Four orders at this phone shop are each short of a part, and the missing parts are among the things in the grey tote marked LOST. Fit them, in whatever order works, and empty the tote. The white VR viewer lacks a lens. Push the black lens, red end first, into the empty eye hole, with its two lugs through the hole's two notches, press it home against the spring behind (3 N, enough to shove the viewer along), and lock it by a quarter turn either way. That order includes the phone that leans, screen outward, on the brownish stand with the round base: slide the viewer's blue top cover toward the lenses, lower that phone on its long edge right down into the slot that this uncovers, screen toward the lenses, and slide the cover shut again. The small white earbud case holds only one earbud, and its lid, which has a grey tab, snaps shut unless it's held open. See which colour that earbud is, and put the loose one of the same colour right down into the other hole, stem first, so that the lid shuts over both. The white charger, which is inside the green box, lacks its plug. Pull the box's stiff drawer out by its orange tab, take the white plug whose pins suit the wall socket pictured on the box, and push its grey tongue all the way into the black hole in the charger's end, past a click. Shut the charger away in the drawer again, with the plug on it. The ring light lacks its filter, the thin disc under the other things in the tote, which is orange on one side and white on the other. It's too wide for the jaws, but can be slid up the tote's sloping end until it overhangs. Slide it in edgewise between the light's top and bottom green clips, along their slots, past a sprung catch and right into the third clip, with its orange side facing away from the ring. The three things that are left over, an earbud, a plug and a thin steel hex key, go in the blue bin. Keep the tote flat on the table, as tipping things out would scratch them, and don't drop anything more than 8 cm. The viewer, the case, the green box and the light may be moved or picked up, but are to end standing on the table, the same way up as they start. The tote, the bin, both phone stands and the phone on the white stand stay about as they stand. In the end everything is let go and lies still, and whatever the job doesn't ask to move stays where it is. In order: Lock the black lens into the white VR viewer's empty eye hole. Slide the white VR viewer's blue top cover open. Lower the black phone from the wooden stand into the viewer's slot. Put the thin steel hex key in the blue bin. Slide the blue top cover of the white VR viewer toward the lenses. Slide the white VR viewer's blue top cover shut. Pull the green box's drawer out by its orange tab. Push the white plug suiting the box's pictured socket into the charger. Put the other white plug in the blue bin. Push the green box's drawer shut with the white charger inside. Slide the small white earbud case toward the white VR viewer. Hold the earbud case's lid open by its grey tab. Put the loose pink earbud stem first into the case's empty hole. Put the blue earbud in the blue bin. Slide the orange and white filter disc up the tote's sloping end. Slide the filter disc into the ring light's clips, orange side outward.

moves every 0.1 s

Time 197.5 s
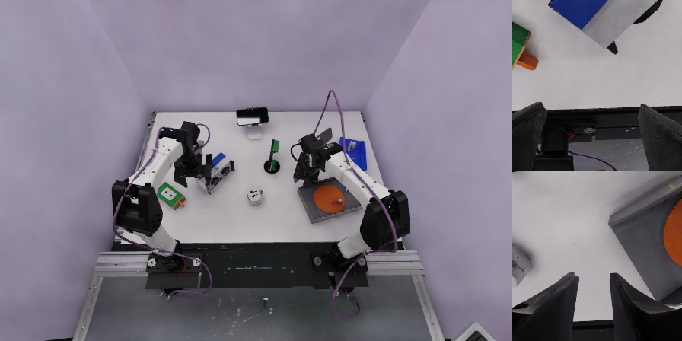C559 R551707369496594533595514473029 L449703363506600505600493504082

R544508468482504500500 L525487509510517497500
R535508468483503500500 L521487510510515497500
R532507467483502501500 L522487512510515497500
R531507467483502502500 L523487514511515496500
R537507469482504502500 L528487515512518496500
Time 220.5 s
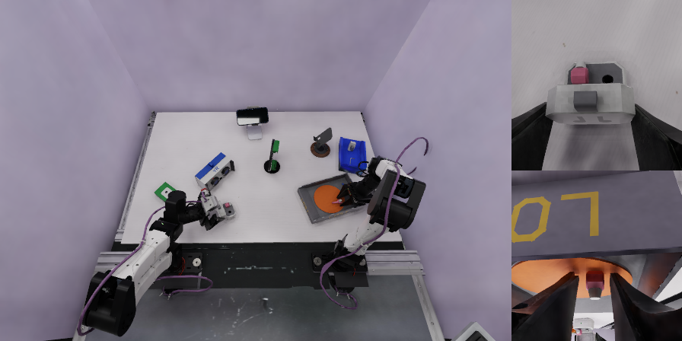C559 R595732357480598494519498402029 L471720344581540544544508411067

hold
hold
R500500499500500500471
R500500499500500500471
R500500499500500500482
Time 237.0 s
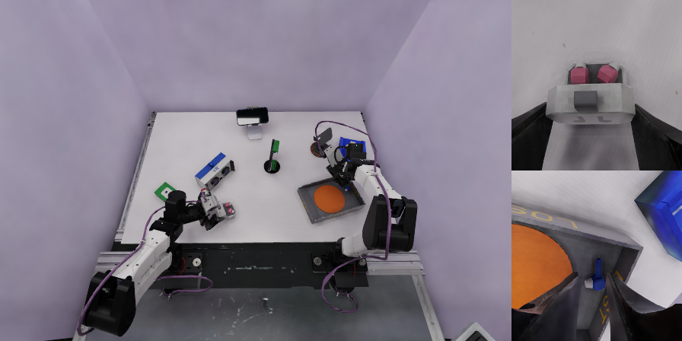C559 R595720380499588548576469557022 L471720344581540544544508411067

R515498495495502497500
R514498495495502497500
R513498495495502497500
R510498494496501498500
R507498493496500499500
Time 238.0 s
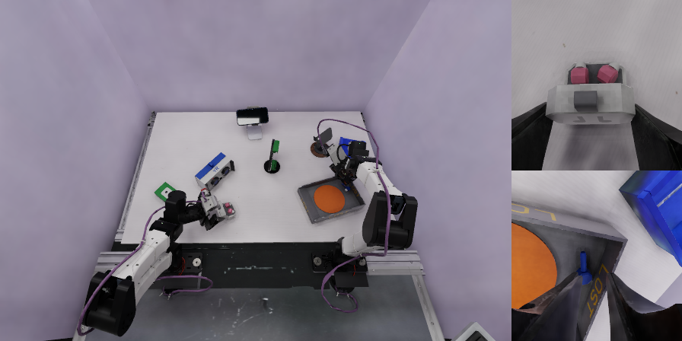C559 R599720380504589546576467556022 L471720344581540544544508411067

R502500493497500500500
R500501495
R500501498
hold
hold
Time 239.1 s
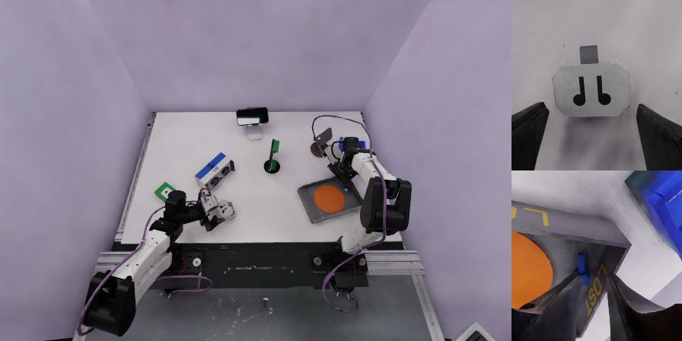C559 R601725381514594531575470558022 L471719344581540544544509411079

R502518493491507492500 L489485495
R501514492495505495500 L488483492
R499511494497503497500 L489487490
R498510496498502498500 L492496485494503501500
R497510496 L494499484493503501500
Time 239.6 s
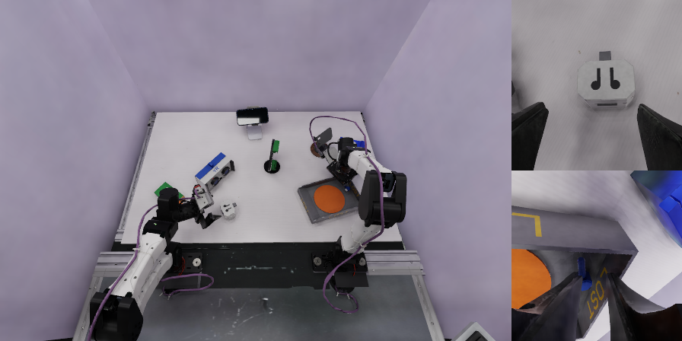C559 R602728380520595525576469557022 L467711344580537547546512412079

R497511496 L494498486494503501500
R496511497 L496498487495503500500
R496511497 L496498489495502500500
R496511497 L496498489495502500500
R496511497 L496496490496502500500
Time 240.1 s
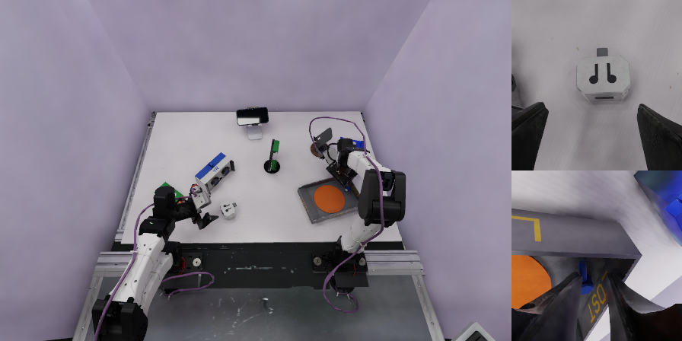C559 R602729380520595525576469557022 L465708343580539545545511411079

R496510497 L497498491497502500500
R496509497 L499501491497502500500
R496508497 L500504491497502499500
R496507497 L500504492497502499500
R496506497 L500503493497501499500
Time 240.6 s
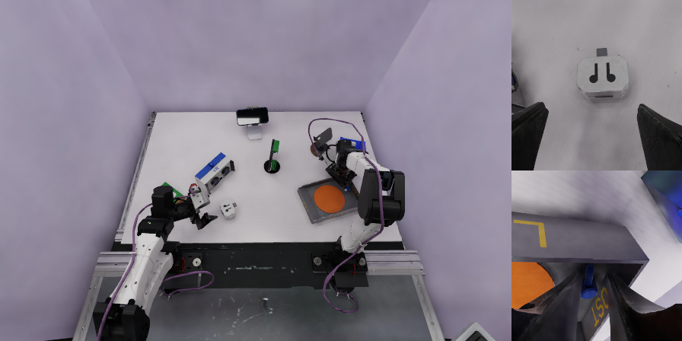C559 R602731379520595524576469557022 L465707342581539545544511411079

R498503499 L500504493497501499500
L500504494497501500500
L500503496
L500503498
hold
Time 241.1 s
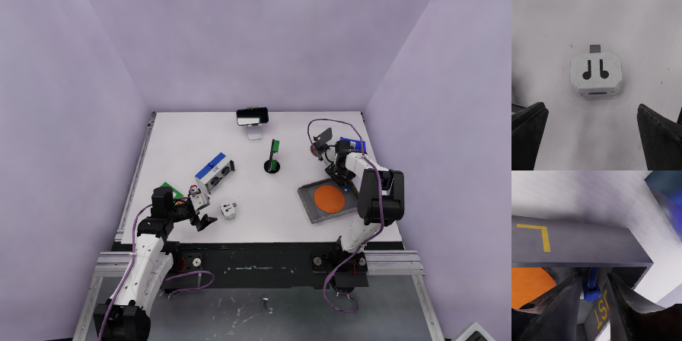C559 R601731379521595525576469557022 L465708340581540543543509410079

hold
hold
hold
R500500499500500500478
R500500499500500500478
R500500499500500500487
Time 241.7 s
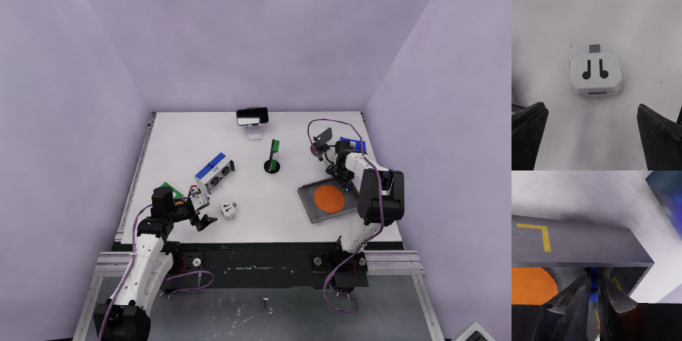C559 R601732379521595524576469557006 L465708340581540543543509410079

R500500500500500500495
R500500500500500500495
R500500500500500500495
R500485500
R500469500
R503456506501502502495
R507445513503503504495
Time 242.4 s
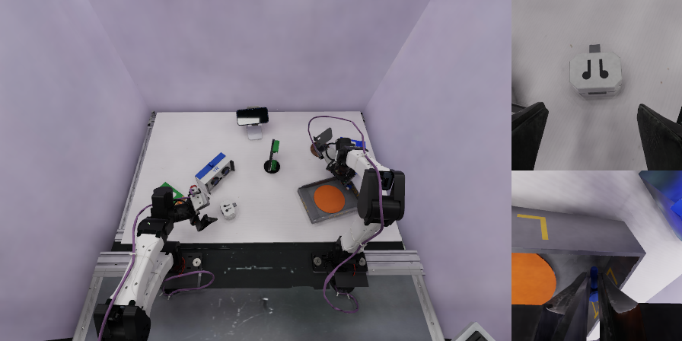C559 R601727380521595524576469557006 L465708340581540543543509410079

R513444525506507510495
R516449531506510515495
R518462534506512519495
R514478534503511520495
R505493521500508519495
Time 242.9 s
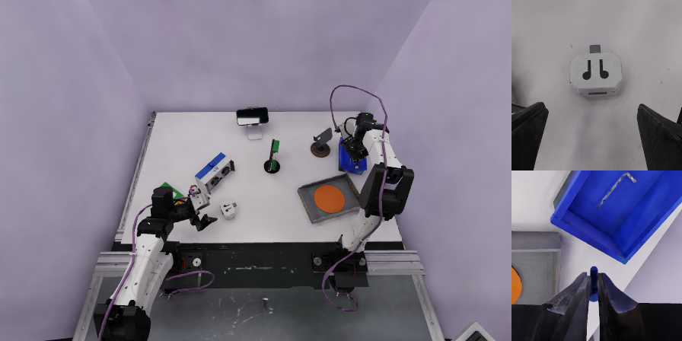C559 R610710397513594533586473543006 L465708340581540543543509410079

R503497522501508519495
R503497522503508518495
R506495526504508517495
R503495518504506513495
R501497514503504512495
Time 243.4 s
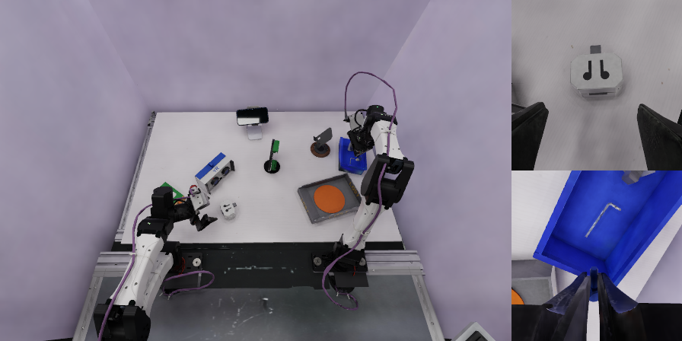C559 R613711406502594535593485534006 L465708341581539543543509410079

R499497512503504512495
R502497515503504511495
R504498514503504510495
R503498510503503509495
R501496509503503509495
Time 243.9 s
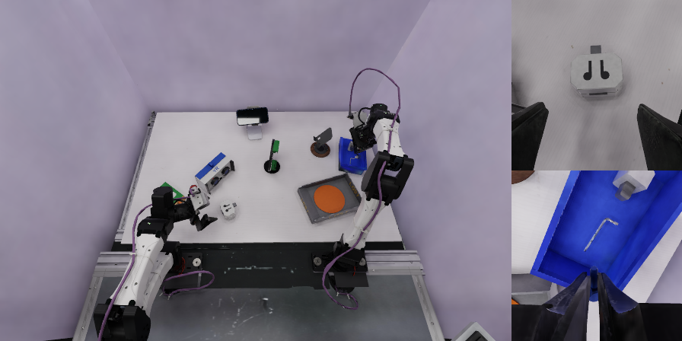C559 R614712410497593537595492529006 L465708341581539543543509410079

R501495509503502508495
R501495511503502508495
R501496509503502507495
R500496506502502507495
R500495503502501506495
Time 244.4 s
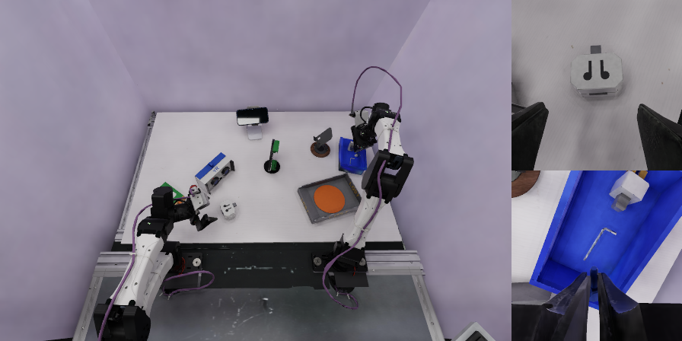C559 R615713413494592538596495527006 L465708341581539543543509410079

R500493503502501505495
R500493502502500504495
R500493502502500504495
R500494501502500504495
R500495501501500504495
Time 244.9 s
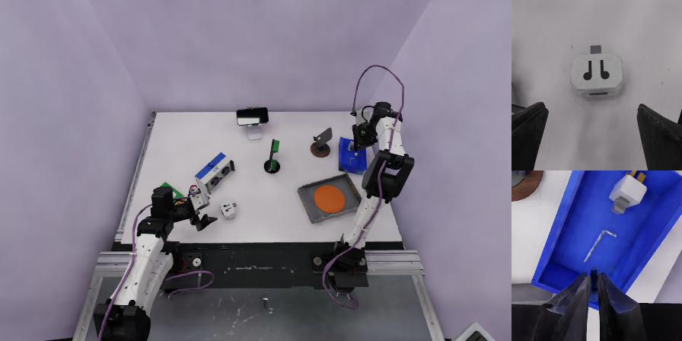C559 R615711413492591540596497526006 L465708341581539543543509410079

R500497500
hold
R498500499
R498501499
hold
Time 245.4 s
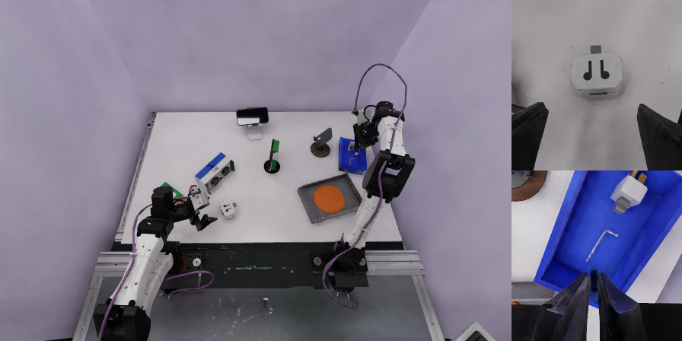C559 R615711413490591540597499526006 L465708341581539543543509410079

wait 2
R498516500
R497527499
R496532499
R498529502
R501520509505499497495
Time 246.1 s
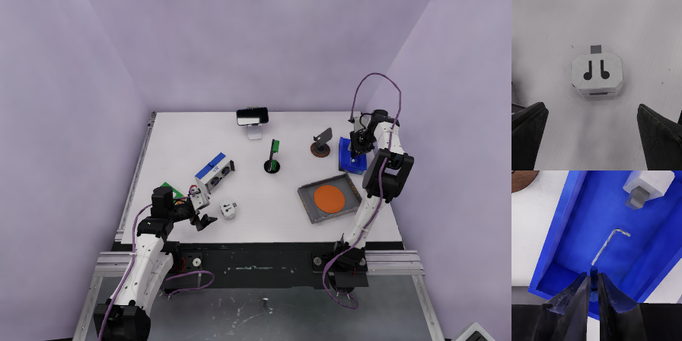C559 R614721410488593535597502526006 L465708341581539543543509410079

R502517510506499497495
R502515509505499497495
R502513507504500497495
R502509507504500498495
R502510506503500498495
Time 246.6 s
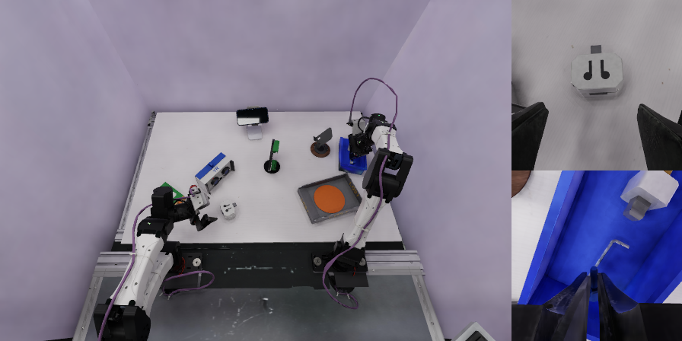C559 R614725412489592538597501526006 L465708341581539543543509410079

R502511505503500498495
R501513504
R500515502
R500512503
R500508503
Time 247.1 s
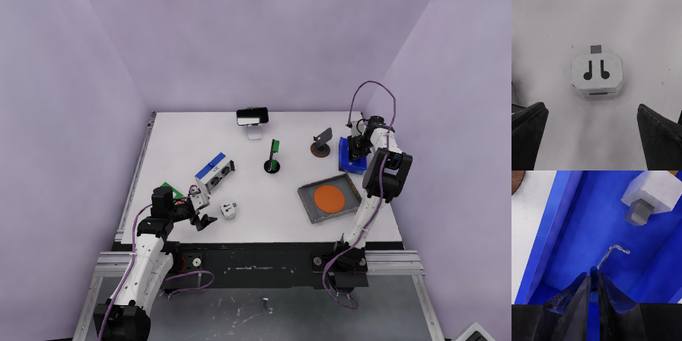C559 R614728412489592539597500526006 L465708341581539543543509410079

R501506504
R500505503501499498514
R500505502501499499508
R500505502501499499506
R500504501
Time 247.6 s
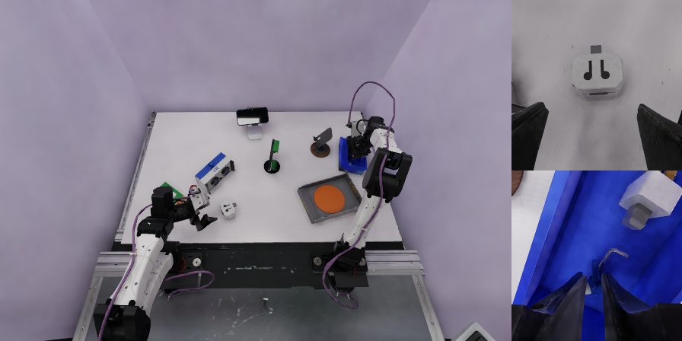C559 R614729412490591540597500526014 L465708341581539543543509410079

R500503501
hold
hold
hold
hold
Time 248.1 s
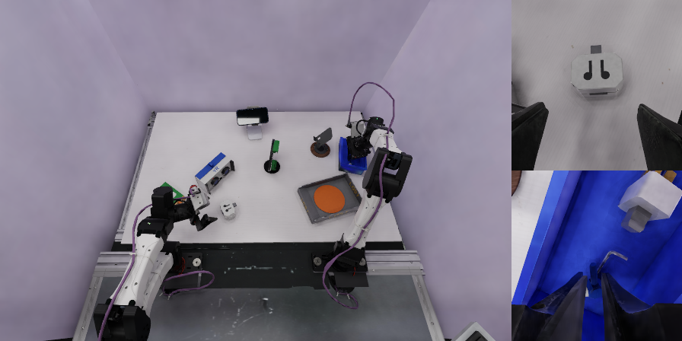C559 R614729413490591541597499526014 L465708341581539543543509410079

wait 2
R500485499 L508501503495497499493
R500470499 L517502506489493499493
R500463499 L521502507487492499495
R500451498500502499500 L525501512485487498492
R498446494499503499500 L526498519484481497492
